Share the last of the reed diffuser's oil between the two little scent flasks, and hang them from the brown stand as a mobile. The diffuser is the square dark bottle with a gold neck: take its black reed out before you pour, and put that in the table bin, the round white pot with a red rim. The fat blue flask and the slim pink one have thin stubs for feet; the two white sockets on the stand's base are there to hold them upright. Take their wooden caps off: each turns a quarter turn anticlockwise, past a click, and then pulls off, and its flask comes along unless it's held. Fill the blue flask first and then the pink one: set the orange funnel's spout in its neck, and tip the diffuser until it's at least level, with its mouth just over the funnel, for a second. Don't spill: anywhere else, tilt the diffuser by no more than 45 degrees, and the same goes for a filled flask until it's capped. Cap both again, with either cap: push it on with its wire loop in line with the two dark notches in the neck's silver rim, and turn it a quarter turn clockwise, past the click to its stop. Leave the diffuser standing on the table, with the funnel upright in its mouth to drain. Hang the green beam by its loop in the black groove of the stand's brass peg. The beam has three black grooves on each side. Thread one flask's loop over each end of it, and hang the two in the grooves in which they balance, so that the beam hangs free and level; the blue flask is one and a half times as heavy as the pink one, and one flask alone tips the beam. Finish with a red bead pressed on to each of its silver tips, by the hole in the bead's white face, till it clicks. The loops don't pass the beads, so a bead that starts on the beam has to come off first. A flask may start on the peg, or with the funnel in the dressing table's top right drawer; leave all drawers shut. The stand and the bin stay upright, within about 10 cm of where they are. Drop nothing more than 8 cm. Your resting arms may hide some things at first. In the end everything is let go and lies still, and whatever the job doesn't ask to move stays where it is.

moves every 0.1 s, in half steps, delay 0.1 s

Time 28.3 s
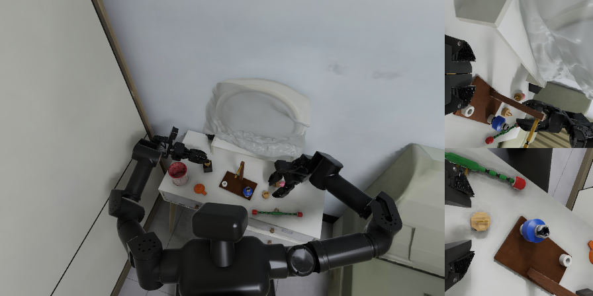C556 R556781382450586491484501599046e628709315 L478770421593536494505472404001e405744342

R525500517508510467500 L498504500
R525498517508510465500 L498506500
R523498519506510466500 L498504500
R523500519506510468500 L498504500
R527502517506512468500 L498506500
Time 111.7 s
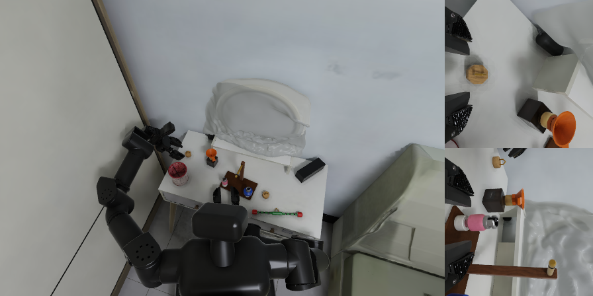C556 R501781388494505600600500506048e589778306 L446782440560579516526500403051e400728345

hold
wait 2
R497500516 L512514503
R498500528 L520524505
R500498534 L522526503500504500500
R500496528 L516520501
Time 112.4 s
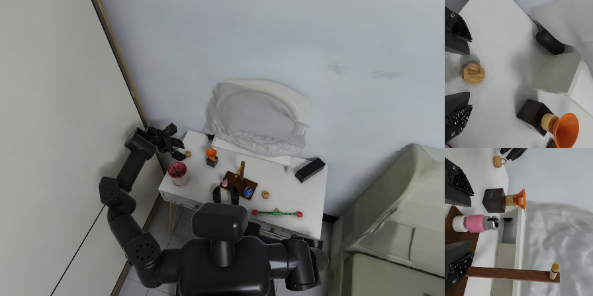C556 R500781391494506600600500507048e588778307 L448785440560578516525500403051e401729346

R499496522 L512516501
R499496518 L510514501
R499498518 L510512501
R499498516 L508512504
R501496516 L508512502
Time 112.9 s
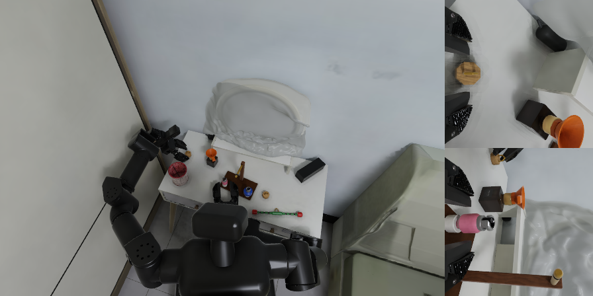C556 R500782395494506600600500506048e587777309 L451789441560578515524500403051e403731347

R499496516 L508512502
R499496512 L508508502
R500496508502502500460 L506504500500500500460
R500496504500502500460 L502502500500500500460
R500496504500502500460 L500502500498500500460
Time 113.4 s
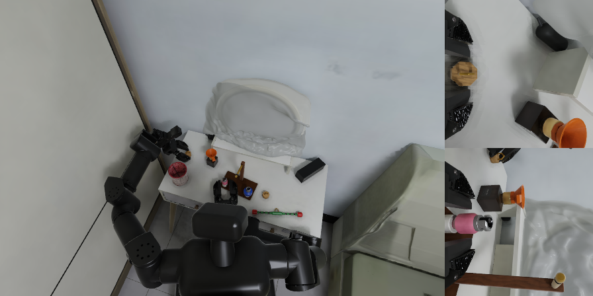C556 R500782397494506600600500506034e587778310 L452791441560579515524501403038e404731347

R500496502500500500474 L500500500500500500470
R500496502502500500474 L500500500500500500470
R500496502502500500474 L500500498500500500469
R500496502
R500496502
